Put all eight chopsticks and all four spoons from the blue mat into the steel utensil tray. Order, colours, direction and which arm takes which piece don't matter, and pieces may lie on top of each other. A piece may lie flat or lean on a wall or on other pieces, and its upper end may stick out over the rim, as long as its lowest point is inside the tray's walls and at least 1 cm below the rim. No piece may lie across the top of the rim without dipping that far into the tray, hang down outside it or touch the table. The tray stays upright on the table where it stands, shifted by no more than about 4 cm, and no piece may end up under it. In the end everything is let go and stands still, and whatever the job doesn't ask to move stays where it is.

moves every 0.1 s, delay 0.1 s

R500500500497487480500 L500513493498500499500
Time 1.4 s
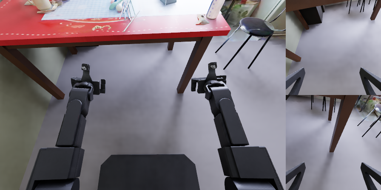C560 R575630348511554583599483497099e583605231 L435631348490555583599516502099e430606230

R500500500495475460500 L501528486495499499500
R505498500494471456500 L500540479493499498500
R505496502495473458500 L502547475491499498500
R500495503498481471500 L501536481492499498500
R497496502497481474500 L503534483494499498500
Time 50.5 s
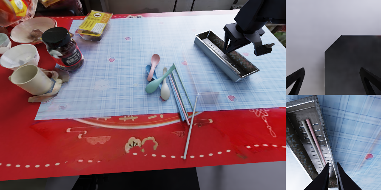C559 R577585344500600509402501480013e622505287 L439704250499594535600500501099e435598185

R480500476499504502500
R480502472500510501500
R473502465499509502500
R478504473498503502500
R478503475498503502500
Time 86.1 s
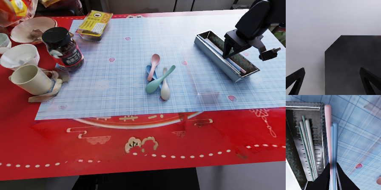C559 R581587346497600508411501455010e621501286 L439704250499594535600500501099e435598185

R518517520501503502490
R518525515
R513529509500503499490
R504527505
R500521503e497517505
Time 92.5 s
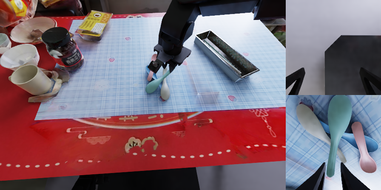C559 R524593333504600505425500566027e581507311 L439704250499594535600500501099e435598185

R499500504
hold
hold
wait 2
R501501497500505499500
R502502495500511499500
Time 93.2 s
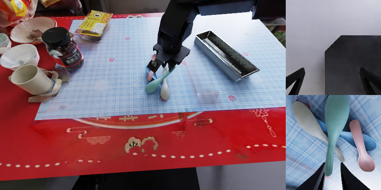C559 R523594334505600507427499569027e580507312 L439704250499594535600500501099e435598185

R502505494500507499500
R501507496
R500510496
R500512497
R500512496
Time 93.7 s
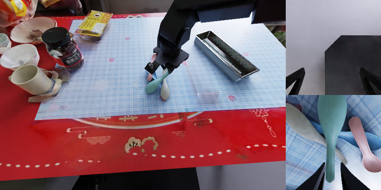C559 R524598333507600507432500573027e579509312 L439704250499594535600500501099e435598185

R499509497
R499506499
R499505499
R499503500
R499502500
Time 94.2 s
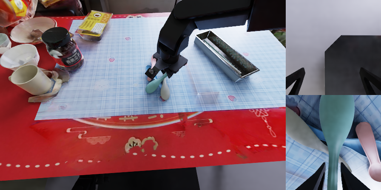C559 R524601332507600506432500573027e579512312 L439704250499594535600500501099e435598185

R499500500500501501495
R499500500500500501495
R499499499499500501491
R499499499499500500491
R500499500500501500491
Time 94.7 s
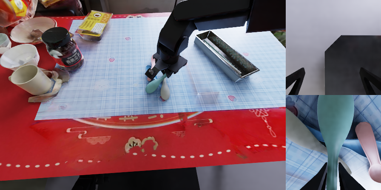C559 R524602333507600507432500573015e579512312 L439704250499594535600500501099e435598185

R499499500500500501493
R499499499499500500495
R500500499500500500495
R500493500500500500505
R500486500
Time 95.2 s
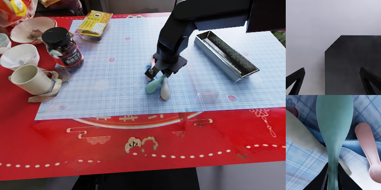C559 R524602332506600506432500574014e579511312 L439704250499594535600500501099e435598185

R502479501
R505473504
R516466507
R527460511
R521472511
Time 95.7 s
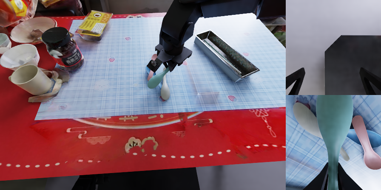C559 R529590334508600505431502573014e581505311 L439704250499594535600500501099e435598185

R507487506e511496496
Re504504499
R499502497
hold
hold
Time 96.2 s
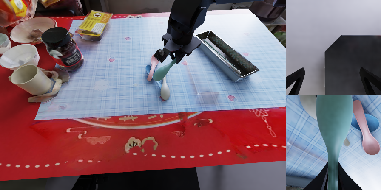C559 R530586336507600506432500574014e587504309 L439704250499594535600500501099e435598185

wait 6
R511499504500492500500
R521499509500485500500
R526500511500485502500
R525500511499485502500
R521499509498485503500e519508492
R516498506499483504500e507465493
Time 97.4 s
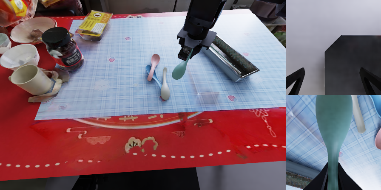C559 R543587342501600505415498552014e596509306 L439704250499594535600500501099e435598185

R526493506502478497500
R534494509502480495500
R534502506499483496500
R533503506499482497500
R533501508500483498500
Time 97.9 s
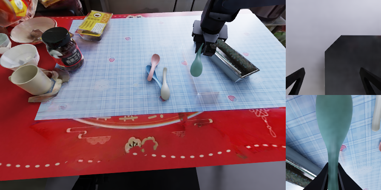C559 R554586347499600508401498517014e600496301 L439704250499594535600500501099e435598185

R534497511501483498500e521499487
R534498511501484498500e524506487
R531501510500486500500
R532502513500484499500
R535501514500485498500e518511489
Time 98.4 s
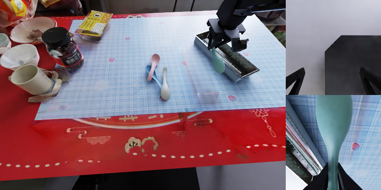C559 R566585351495600507402497480014e609495296 L439704250499594535600500501099e435598185

R539499516502486498500e522515488
R534501515501486501500
R537503516500490498500
R541503519501496498500e510516495
R534505513e511519495
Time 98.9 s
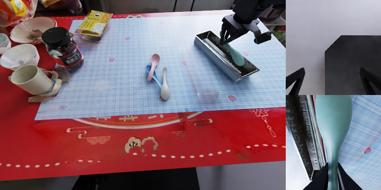C559 R582583358496600508411500455014e615500292 L439704250499594535600500501099e435598185

R524516508500504500500
R517523509
R511527507
R504529503e496522507
R499523502e496519506
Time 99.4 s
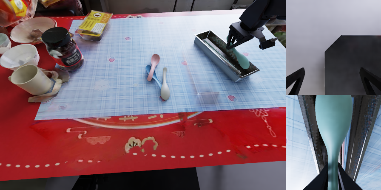C559 R591594360496600509409500459014e617508292 L439704250499594535600500501099e435598185

R497518503
R498508504500499499514
R498501505501499499510
R498501504501499499506
R498501503
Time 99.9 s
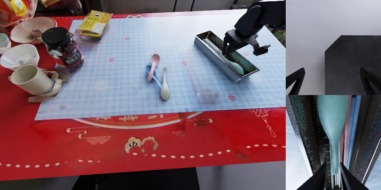C559 R590598360495600508409498459025e617512293 L439704250499594535600500501099e435598185

R499501502
R498501502
R498495502
R499489502
R500479502
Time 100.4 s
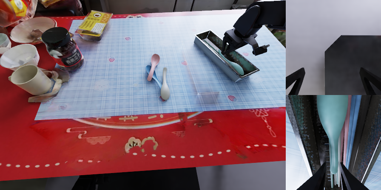C559 R590598360495600507409499458025e617511293 L439704250499594535600500501099e435598185

R500471502
R491462497
R486461489
R487476489
R492490494
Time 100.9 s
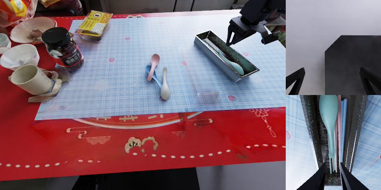C559 R586584360496600509409501458025e618505290 L439704250499594535600500501099e435598185

R500498496
R501499496
R501499496
R501500496
R502500497
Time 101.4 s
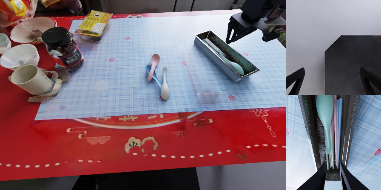C559 R586583359496599509409500457025e619504290 L439704250499594535600500501099e435598185

hold
hold
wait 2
R486500497500504500500
R471500493499508500500
R469500492
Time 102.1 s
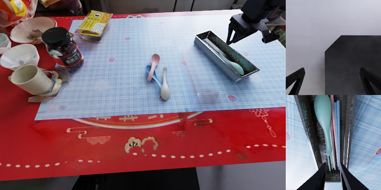C559 R584584357497600508405500468025e618504290 L439704250499594535600500501099e435598185

R462499494500501500500
R460500494501506500500
R452500491501505501500
R463499493
R465499494500502500500
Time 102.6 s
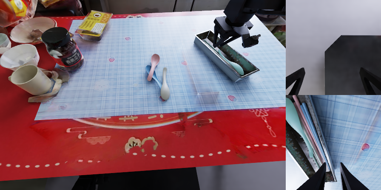C559 R568583353498600508403500476025e613504294 L439704250499594535600500501099e435598185

R465501493500507500500
R452501491500505501500
R463502492
R466502493500502501500
R465501493500507500500
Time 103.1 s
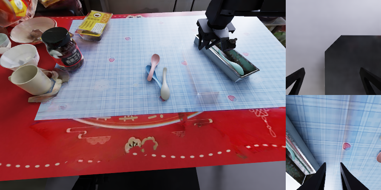C559 R556583350500600509400500492025e606505300 L439704250499594535600500501099e435598185

R454502490500505500500
R463501493
R467501493500502501500
R466501493500508501500
R454502490500506501500
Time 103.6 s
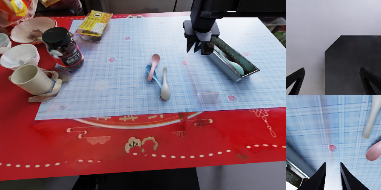C559 R542584346502600509400501506025e597509305 L439704250500594535600500501099e435598185

R463502492500502501500
R467501493500503501500
R467501493500508501500
R454503490499507502500
R465503493499504502500
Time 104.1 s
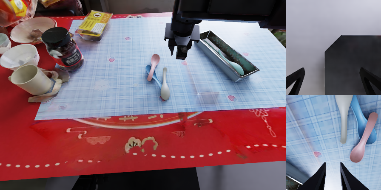C559 R526584341502600508402501518025e586515310 L439704250499594535600500501099e435598185

R469505496
R472506497501503500500e475510507
R465508494e469502507
R469505497
R484501503
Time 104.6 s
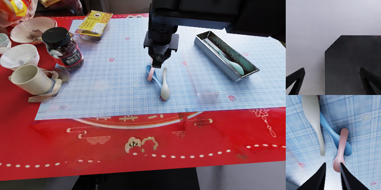C559 R512588337502600507402500519025e575520313 L439704250499594535600500501099e435598185

R492506503
R493510502
R491511501e491502502
R491511499e490500502
R495508503
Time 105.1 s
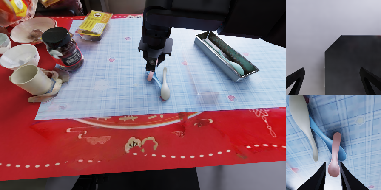C559 R510592336501600507402500520025e572522314 L439704250499594535600500501099e435598185

R495507503
R494508501
R493509500
R494508500e491495502
R496505501e492492501
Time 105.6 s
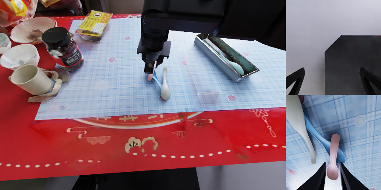C559 R508595335500600506402499520025e570522314 L439704250499594535600500501099e435598185

R500500506
R497497508
R496498505
R497498505
R497498503
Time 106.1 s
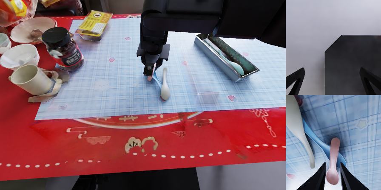C559 R508595336502600506402500520025e569521314 L439704250499594535600500501099e435598185

R498498503
hold
hold
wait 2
R501506498500503500500
R502513497500504500500
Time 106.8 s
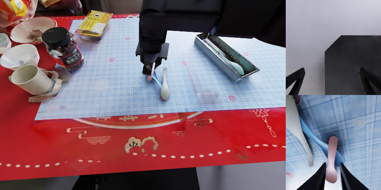C559 R509594338503599510402501521025e569522314 L439704250499594535600500501099e435598185

R499518492498503502500
R501518492498503500500
R501511496e499497500
R500508498e497487502
R506503504
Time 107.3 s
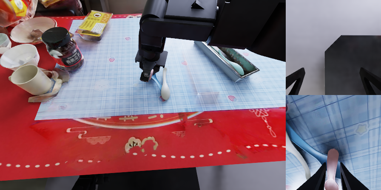C559 R508602335502600507403500524025e569527314 L439704250499594535600500501099e435598185

R504503503
R502504498499500500495
R502504497498500500495e499494500
R502503498499500500491e499494500
R504502499499500499491
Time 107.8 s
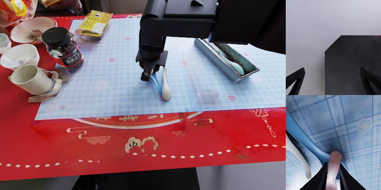C559 R508601336502600509403500525017e568524314 L439704250499594535600500501099e435598185

R502502497499500500492
R502502497499500499493
R501501498499500500495
R501501498499500500495
R501495498499500500505
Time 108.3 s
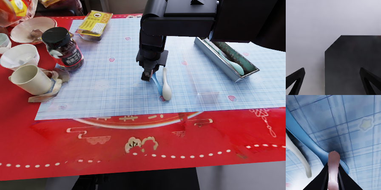C559 R508602336502600509403499525015e568522314 L439704250499594535600500501099e435598185

R501488498
R502480501
R503473504e503467500
R514463507e511452497
R531457515504500498500
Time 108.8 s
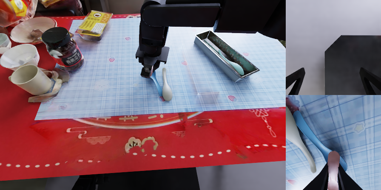C559 R509593336501600506403500524015e569515314 L439704250499594535600500501099e435598185

R525473510
R510492503e506487497
R499503496e498496500
R499501496
R497498498
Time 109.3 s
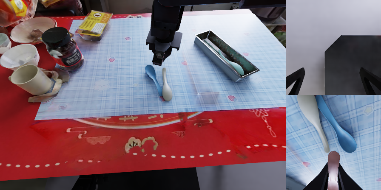C559 R517586339503600507404501527015e573504313 L439704250499594535600500501099e435598185

R497498498
R497498499
R498498500
R498499500
hold
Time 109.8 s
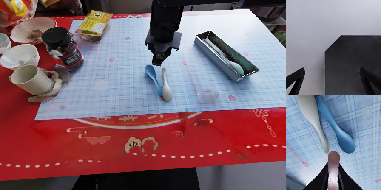C559 R516586338503600508403501526015e573503312 L439704250499594535600500501099e435598185

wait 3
R514499506500495500500
R528499510500490500500
R533498509501495498500
R536500509501496498500
R534502509500491500500
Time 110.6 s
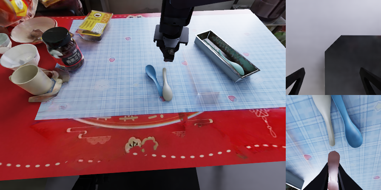C559 R522585342499600509401498512015e577496310 L439704250499594535600500501099e435598185

R544502510499491498500
R547498514500492498500
R544500513501492498500
R544501511500492499500e534505489
R544501511499492499500e538511489
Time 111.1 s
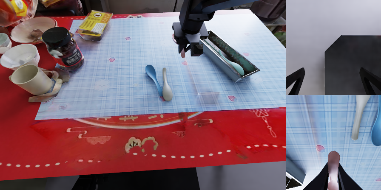C559 R541584349501599510400502491015e586491306 L439704250499594535600500501099e435598185

R541503510499493502500
R540505512500493500500
R545503515500494499500
R547501517500494499500e532515486
R548497519501494499500e535519485
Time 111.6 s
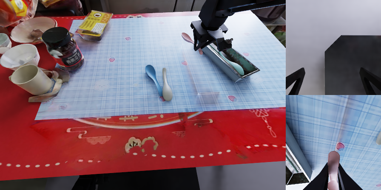C559 R557584354500600508405502469015e599494301 L439704250499594535600500501099e435598185

R543502516500495503500
R545504515501494500500
R546501516501494499500
R549504515e521519489
R550506516500504499500e520523490
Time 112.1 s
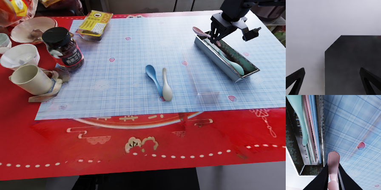C559 R574583361497600508412502453015e609499297 L439704250499594535600500501099e435598185

R540508512500506502500
R534514510501505500500
R527523509501503499500
R521531503499503499500
R514533500499503499500e501525503
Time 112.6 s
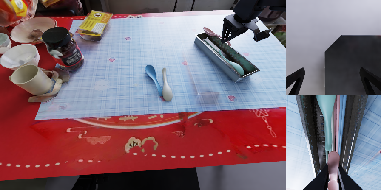C559 R586591365495600508410499456015e612506296 L439704250499594535600500501099e435598185

R506524501e501521502
R501520501
R504510502500502500514
R504503502500501499510
R504502501500501499506
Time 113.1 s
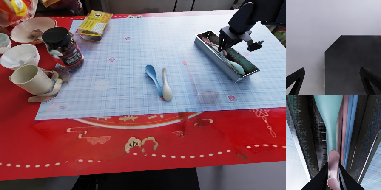C559 R586598365495600508410499457025e612512297 L439704250499594535600500501099e435598185

R504502501
R504502501
R504502501
R503496501
R502490500
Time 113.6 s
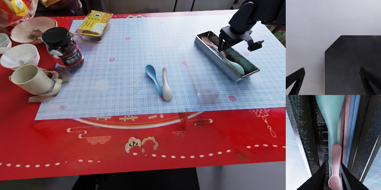C559 R587598365496600508410500457025e612512296 L439704250499594535600500501099e435598185

R501480500
R501472500
R493463496
R488462488
R488477488
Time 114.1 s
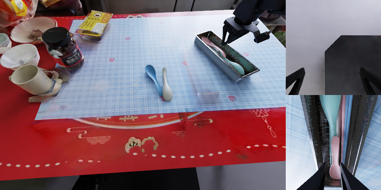C559 R586586364498600508409502459025e614507295 L439704250499594535600500501099e435598185

R493491493
R500499496
R502500496
R502500497
R502500499
